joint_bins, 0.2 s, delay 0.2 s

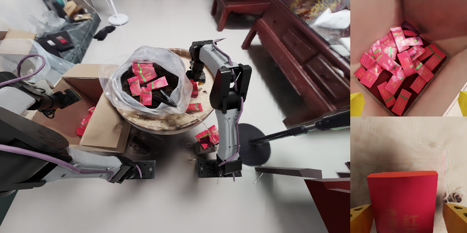R joints 10 143 130 -73 2 9, 493 -122 474, 8 -2 -100, 2 -100 2, 65. L joints 50 100 73 -27 9 11, 308 540 555, 49 35 -80, 60 -80 1, 89. Camera 33 12 990, 41 -2 -91, -2 -100 1

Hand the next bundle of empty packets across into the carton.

128 127 127 129 127 127 138 116 91 105 122 142 136 242
